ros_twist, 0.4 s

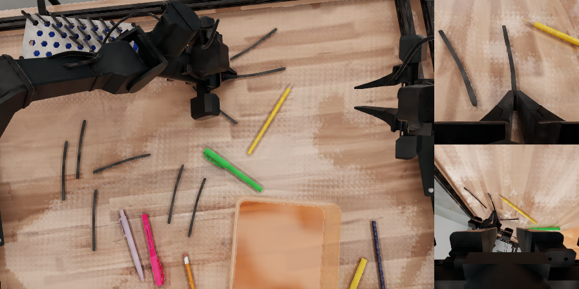R 124 -268 117, 24 75 -61, -94 3 -34, 30. L 221 -61 11, -5 -78 -63, -100 6 0, 3. Camera 5 -8 699, 11 -1 -99, -11 -99 0

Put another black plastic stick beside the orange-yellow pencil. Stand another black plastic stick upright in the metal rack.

right_twist: {linear: {x: 0.000, y: 0.000, z: 0.000}, angular: {x: 0.00, y: 0.00, z: 0.00}}
right_gripper: {position: 0.030}
left_twist: {linear: {x: 0.020, y: 0.071, z: 0.110}, angular: {x: 0.40, y: -0.81, z: -0.29}}
left_gripper: {position: 0.000}
